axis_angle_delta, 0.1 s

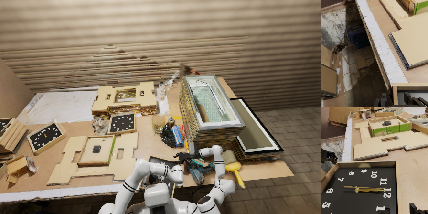R 348 -136 92, 9 83 -55, 98 -18 -11, 40. L 179 102 87, 2 64 -77, 95 -25 -19, 37. Camera -68 -17 1131, 69 -4 -72, -8 -100 -3

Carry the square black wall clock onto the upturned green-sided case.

right position: 0.0 0.6 -0.4; rotation: 0.40 0.92 0.00 0.1; gripper: 4.0
left position: -0.2 0.2 0.0; rotation: 0.32 -0.70 0.64 2.9; gripper: 3.8
